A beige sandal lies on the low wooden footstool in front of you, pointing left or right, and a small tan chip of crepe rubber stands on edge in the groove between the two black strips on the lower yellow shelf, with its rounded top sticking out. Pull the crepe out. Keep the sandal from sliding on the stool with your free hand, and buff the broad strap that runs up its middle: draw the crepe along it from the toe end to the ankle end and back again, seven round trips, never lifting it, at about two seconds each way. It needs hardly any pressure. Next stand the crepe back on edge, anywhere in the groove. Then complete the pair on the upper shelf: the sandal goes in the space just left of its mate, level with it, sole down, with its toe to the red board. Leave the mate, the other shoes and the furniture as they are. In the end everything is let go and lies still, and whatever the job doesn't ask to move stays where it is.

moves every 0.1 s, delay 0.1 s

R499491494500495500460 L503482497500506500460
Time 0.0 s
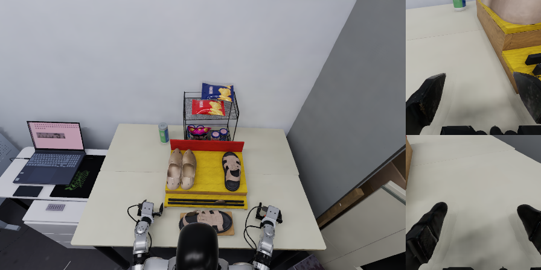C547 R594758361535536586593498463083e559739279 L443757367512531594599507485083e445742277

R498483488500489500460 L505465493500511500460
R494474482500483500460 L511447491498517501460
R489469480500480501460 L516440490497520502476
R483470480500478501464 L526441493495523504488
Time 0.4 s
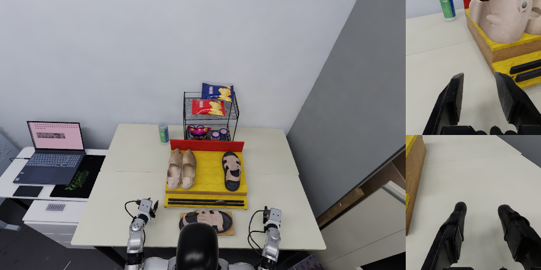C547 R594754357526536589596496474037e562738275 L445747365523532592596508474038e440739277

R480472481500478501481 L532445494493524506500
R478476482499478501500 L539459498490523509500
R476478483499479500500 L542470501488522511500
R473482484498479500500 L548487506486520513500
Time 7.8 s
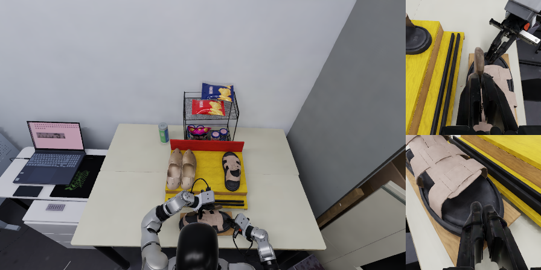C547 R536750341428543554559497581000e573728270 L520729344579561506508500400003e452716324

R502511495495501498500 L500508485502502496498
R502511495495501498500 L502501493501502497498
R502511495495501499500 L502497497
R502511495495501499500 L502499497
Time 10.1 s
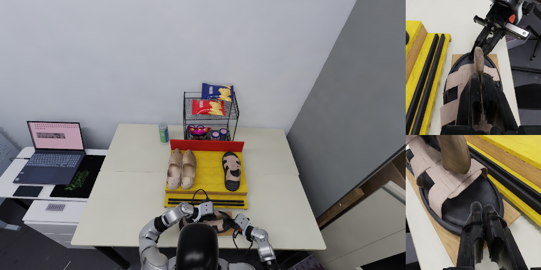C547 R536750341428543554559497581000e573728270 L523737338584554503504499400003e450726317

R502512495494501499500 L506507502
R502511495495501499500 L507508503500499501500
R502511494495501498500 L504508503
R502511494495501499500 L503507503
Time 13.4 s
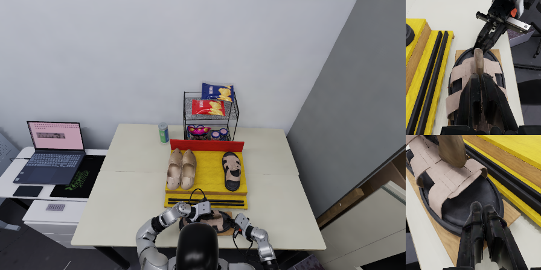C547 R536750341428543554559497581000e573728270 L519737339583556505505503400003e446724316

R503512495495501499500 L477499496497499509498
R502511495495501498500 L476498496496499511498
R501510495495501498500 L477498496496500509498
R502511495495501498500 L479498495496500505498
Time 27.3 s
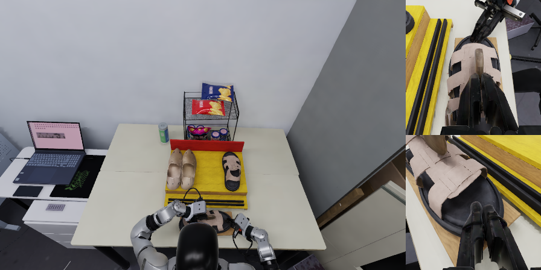C547 R536750341428543554559497581000e573728270 L513736338579561504505501400003e443721316

R502510495495500499500 L519507502500499495498
R502510495495500499500 L517506501500500496498
R502510495495501499500 L517506501
R501509495496500499500 L516505500499500498498
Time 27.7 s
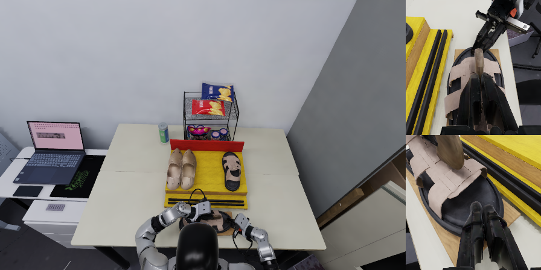C547 R536750341428543554559497581000e573728270 L520738338583555505505501400003e447724316

R501509496496500499500 L515504500
R502509495495501499500 L514503501500500498498
R502509495495501499500 L512503501
R501509495495501499500 L512503501
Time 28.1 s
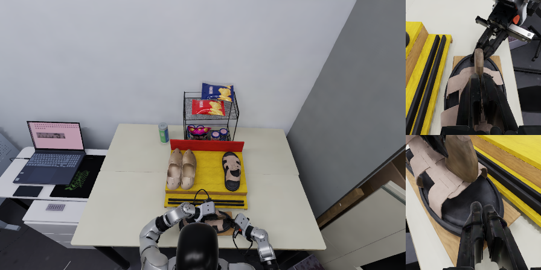C547 R536750341428543554559497581000e573728270 L525738339584553505505501400003e451726317

R502510495495501499500 L507503500
R502510495495501499500 L502503500
R502510495495501499500 L500502500
R502510495495501499500
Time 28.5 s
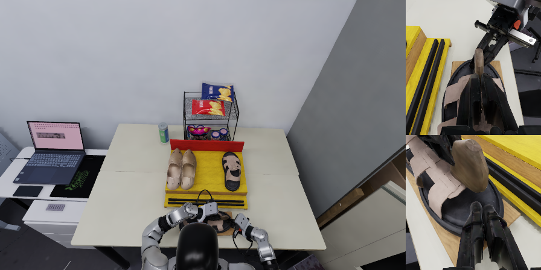C547 R536750341428543554559497581000e573728270 L528739338585553504505501400003e452726317

R502510495495501499500 L499502500
R502510495495501499500 L499502500
R502510495495501499500 L499502500
R502510495495501499500 L499502500
R502510495495501499500 L499502500
R502510495495501499500 L499502500
R502510495495501499500 L499502500
R502510495495501499500 L499502500
R502510495495501499500 L499502500
R502510495495501499500 L496502500
R502510495495501499500 L492502500
R502510495495501499500 L488501499
R502510495495501499500 L484501499499499502498
R502510495495501499500 L482500499498499503498
R502510495495501499500 L480499499498499503498
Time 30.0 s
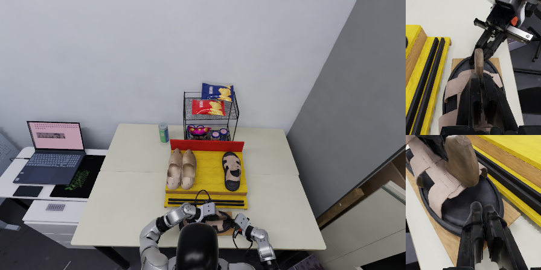C547 R536750341428543554559497581000e573728270 L525739338585553504504501400003e450726317

R502510495495501499500 L479499499498499504498
R502510495495501499500 L479497499499499504498
R502510495495501499500 L478497499499499505498
R502511495495501499500 L476498499498499506498
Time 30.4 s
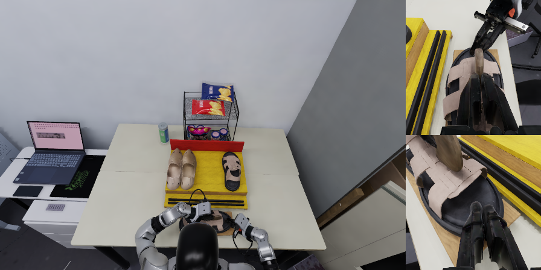C547 R536750341428543554559497581000e573728270 L519737338583556504504501400003e446724316

R502510495495501499500 L476498498498499509498
R502510495495501499500 L476497498497499510498
R502510495495501499500 L477497498497499509498
R502510495495501499500 L479496498498499505498
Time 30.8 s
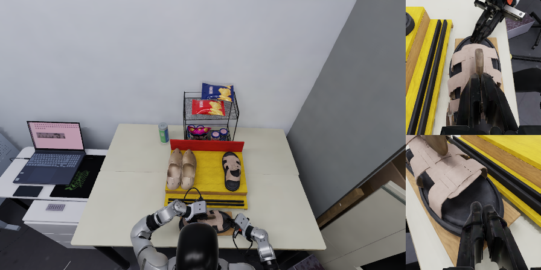C547 R536750341428543554559497581000e573728270 L513736338578562504504502400003e442720317

R502510495495501499500 L482496498
R502510495495501499500 L482496498
R502510495495501499500 L484497498
R502510495495501499500 L484498499498499500498
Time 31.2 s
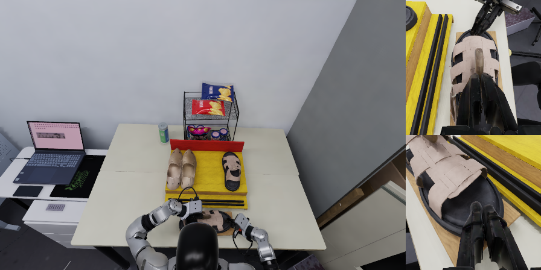C547 R536750341428543554559497581000e573728270 L507734338576564504504502400003e438717315

R502510495495501499500 L492501499
R502510495495501499500 L501502500498499501498
R502510495495501499500 L508504500
R502510495495501499500 L512505500
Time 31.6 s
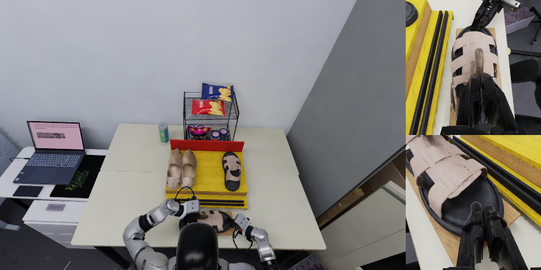C547 R536750341428543554559497581000e573728270 L504734338576565504504501400003e437717315

R502511495495501499500 L515507500
R502510495495501499500 L516508499499500499498
R502510495495501499500 L516508500499500496498
R502510495495501499500 L516506501500500492498
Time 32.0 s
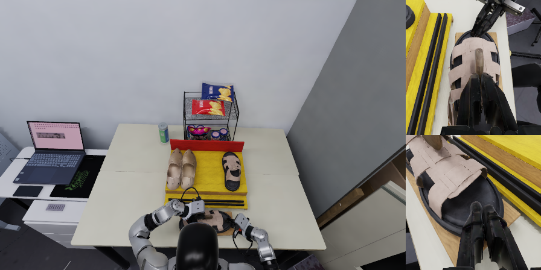C547 R536750341428543554559497581000e573728270 L510736338576565504505501400003e441719317

R502510495495501499500 L518506501500500492498
R502510495495501499500 L519506502501500494498
R502510495495501499500 L519507502500499495498
R502510495495501499500 L517507501499499496498
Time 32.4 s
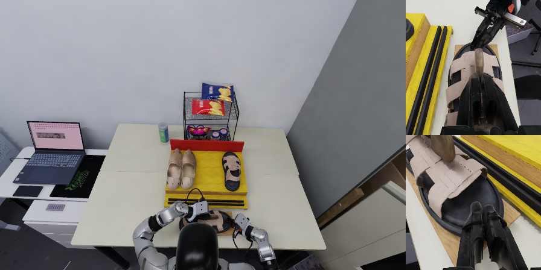C547 R536750341428543554559497581000e573728270 L517737338582557504505501400003e445723316

R502510495495501499500 L517506502
R502510495495501499500 L516505501500500498498
R502510495495501499500 L515504501
R502510495495501499500 L514503501
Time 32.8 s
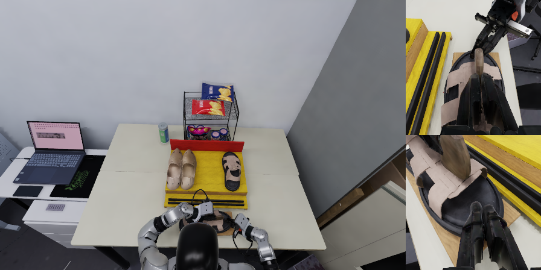C547 R536750341428543554559497581000e573728270 L523739338584554504505500400003e449726317

R502510495495501499500 L512503502
R502510495495501499500 L511503502500500499498
R502510495495501499500 L502503501
R502510495495501499500 L495502500
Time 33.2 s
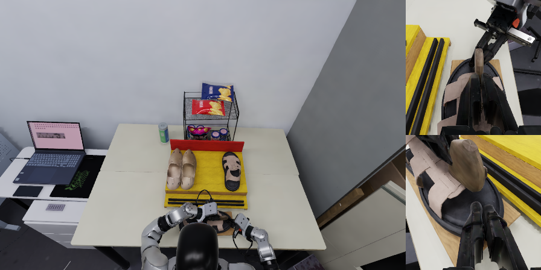C547 R536750341428543554559497581000e573728270 L527739338585553504504501400003e452726317

R502510495495501499500 L489501500500499502498
R502510495495501499500 L484500500499499503498
R502510495495501499500 L481500500499498503498
R502510495495501499500 L480499500499498502498
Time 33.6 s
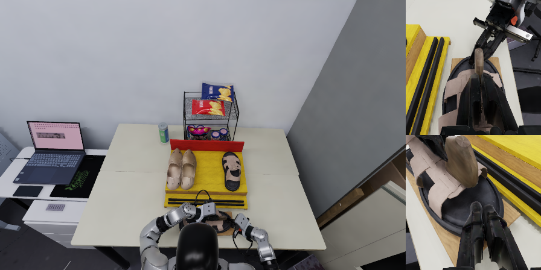C547 R536750341428543554559497581000e573728270 L525739338585553504504501400003e450726317

R502510495495501499500 L480498499499499503498
R502510495495501499500 L479497499498499504498
R502510495495501499500 L478497499498499505498
R502510495495501499500 L476498499498499506498
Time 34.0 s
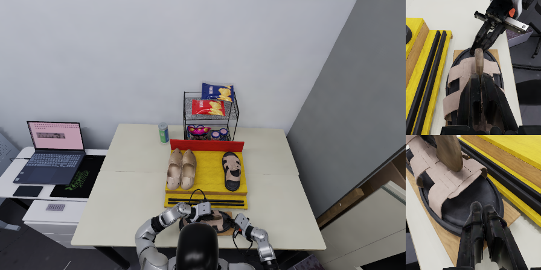C547 R536750341428543554559497581000e573728270 L519737338583556504504501400003e446724316

R502510495495501499500 L476497498498499509498
R502510495495501499500 L476497498498499511498
R502510495495501499500 L477497498497499509498
R502510495495501499500 L479496497498499505498
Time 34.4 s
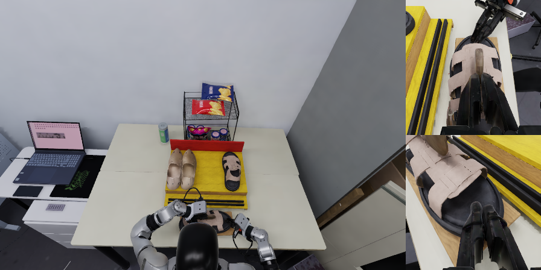C547 R536750341428543554559497581000e573728270 L511736338577564505504502400003e442720317

R502510495495501499500 L482496498
R502510495495501499500 L483496498
R503510495495501499500 L484497498498499500498
R503511495495501499500 L484498498498499499498
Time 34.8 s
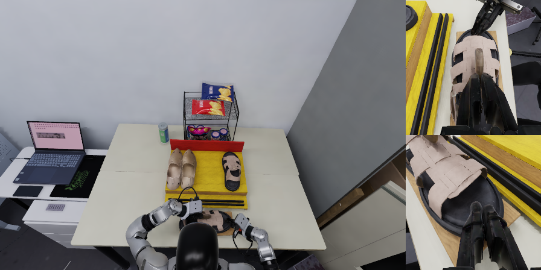C547 R536750341428543554559497581000e573728270 L507734338576565505504502400003e439717316

R502510495495501499500 L492501499
R502510495495501499500 L501502500499500501498
R502510495495501499500 L508503500
R502510495495501499500 L512505500
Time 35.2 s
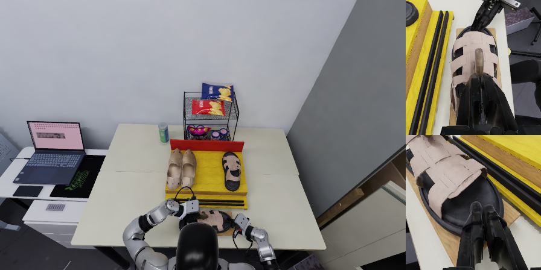C547 R536750341428543554559497581000e573728270 L504734338576565504505501400003e436716314

R502510495495500499500 L515507500
R502510495495500499500 L516508500499500499498
R502509495495501499500 L516507501499499496498
R502509495495501499500 L516506502500499493498
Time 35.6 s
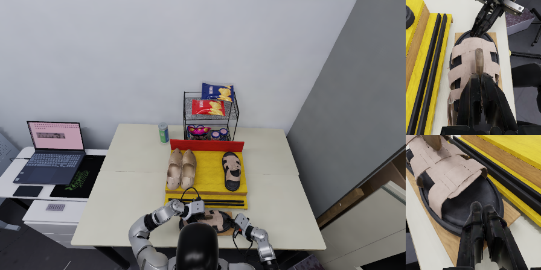C547 R536750341428543554559497581000e573728270 L509736338576565504505501400003e441718317

R501509496495501499500 L518506502500500492498
R502510495495501499500 L519506502501500494498
R502510495495501499500 L520507502500500495498
R502510495495501499500 L517506501499500496498
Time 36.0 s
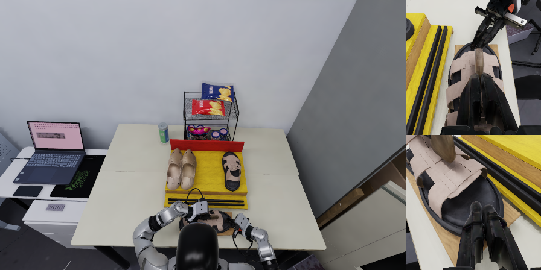C547 R536750341428543554559497581000e573728270 L516737338581558504505501400003e444723316

R502510495495501499500 L516506501499500497498
R502510495495501499500 L516505501
R502510495495501499500 L515504501500500498498
R502510495495501499500 L514503501
